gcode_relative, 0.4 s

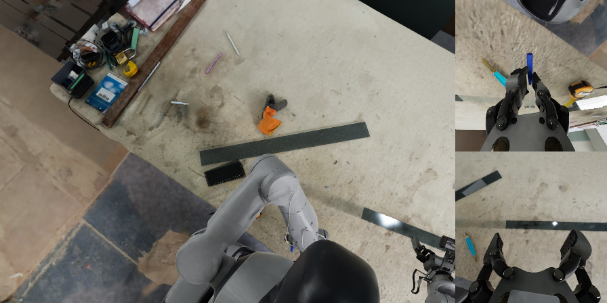R 458 -347 241, 77 21 -61, 25 -97 -1, 121. L 228 8 49, -1 3 -100, -46 89 4, 5. Camera 64 201 1413, 22 15 -96, 57 -82 0

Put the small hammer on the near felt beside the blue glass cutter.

T2 G91 G1 X-0.1 Y-0.3 Z-15.9 A0.0 B0.0 C0.0 S0.0
